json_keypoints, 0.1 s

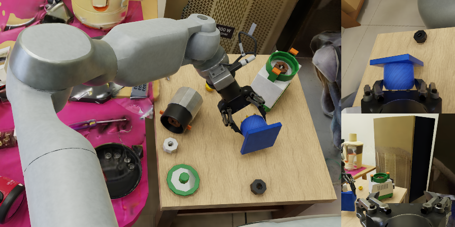R 304 -467 261, 90 35 -27, 37 -93 2, 97. L 435 -154 71, -31 -61 -73, -29 79 -54, 65. Camera 3 205 869, 50 -16 -85, -9 -99 14
{"right": {"points": [196.3, -509.6, 293.2, 282.4, -413.3, 259.8, 325.6, -521.6, 262.7]}, "left": {"points": [472.3, -81.5, 159.1, 422.6, -120.6, 48.6, 447.3, -188.2, 94.2]}}

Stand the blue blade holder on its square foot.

{"left": {"points": [455.5, -81.4, 175.9, 426.3, -143.3, 74.9, 434.5, -176.9, 102.9]}}
